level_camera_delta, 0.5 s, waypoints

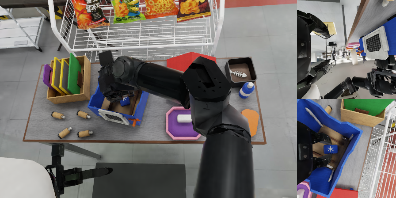R -202 806 336, -5 98 20, 97 0 25, 41. L -215 762 46, 98 13 18, 15 -99 -8, 93. Camera 839, -11 92 37, 99 12 0

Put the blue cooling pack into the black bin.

R503406500500500500459 L496469543533532520500
